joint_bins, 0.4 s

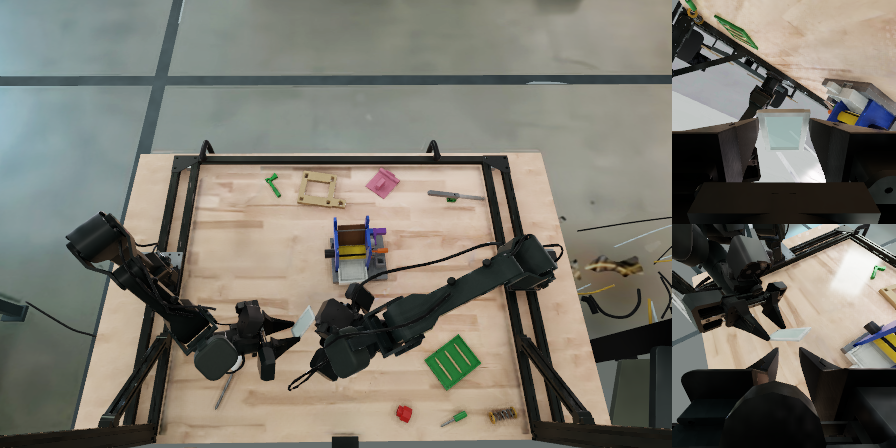R joints 25 120 106 -43 28 45, -147 49 174, 23 62 -75, 89 -45 -10, 23. L joints -45 96 30 35 -55 -58, -148 117 112, 22 -93 -29, 80 35 -50, 42. Camera -302 28 1027, 42 -1 -91, 0 -100 1

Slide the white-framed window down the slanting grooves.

127 129 129 123 128 149 74 135 142 131 150 119 128 0
